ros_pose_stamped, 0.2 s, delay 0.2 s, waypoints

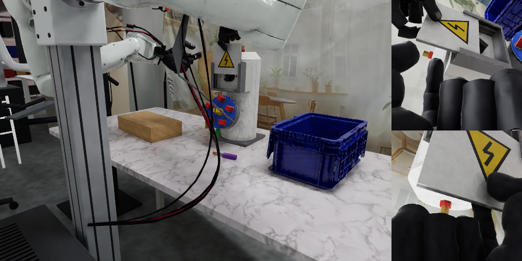R 553 -21 376, 1 46 -89, -100 -5 -3, 5, tips -6 -151 190, 1 -152 179, -30 -138 94, -13 -136 83, 2 -128 80. L 512 82 367, 22 -83 50, 65 -25 -71, 20, tips -30 153 183, -20 169 179, -29 139 86, -18 136 76, 1 130 70. Camera -291 -662 371, 70 65 -29, 68 -73 0
right_pose: {position: {x: 0.5531, y: -0.0214, z: 0.3756}, orientation: {x: -0.708, y: 0.666, z: 0.159, w: 0.174}}
right_gripper: {position: 0.0053}
right_thumb: {thumb_x: -0.0058, thumb_y: -0.1509, thumb_z: 0.1896}
right_index: {index_x: 0.0014, index_y: -0.1524, index_z: 0.1791}
right_middle: {middle_x: -0.0297, middle_y: -0.1375, middle_z: 0.0945}
right_ring: {ring_x: -0.0133, ring_y: -0.1364, ring_z: 0.0826}
right_little: {little_x: 0.0019, little_y: -0.1284, little_z: 0.0801}
left_pose: {position: {x: 0.5116, y: 0.0815, z: 0.3666}, orientation: {x: 0.084, y: 0.491, z: -0.787, w: 0.363}}
left_gripper: {position: 0.0200}
left_thumb: {thumb_x: -0.0299, thumb_y: 0.1530, thumb_z: 0.1832}
left_index: {index_x: -0.0196, index_y: 0.1692, index_z: 0.1787}
left_middle: {middle_x: -0.0290, middle_y: 0.1390, middle_z: 0.0856}
left_ring: {ring_x: -0.0179, ring_y: 0.1360, ring_z: 0.0758}
left_little: {little_x: 0.0010, little_y: 0.1302, little_z: 0.0697}

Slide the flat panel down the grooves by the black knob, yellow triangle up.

right_pose: {position: {x: 0.5522, y: -0.0216, z: 0.3640}, orientation: {x: -0.707, y: 0.667, z: 0.160, w: 0.173}}
right_gripper: {position: 0.0000}
right_thumb: {thumb_x: -0.0064, thumb_y: -0.1504, thumb_z: 0.1900}
right_index: {index_x: 0.0012, index_y: -0.1531, index_z: 0.1797}
left_pose: {position: {x: 0.5119, y: 0.0818, z: 0.3662}, orientation: {x: 0.085, y: 0.489, z: -0.789, w: 0.362}}
left_gripper: {position: 0.0226}
left_thumb: {thumb_x: -0.0297, thumb_y: 0.1530, thumb_z: 0.1831}
left_index: {index_x: -0.0193, index_y: 0.1688, index_z: 0.1784}
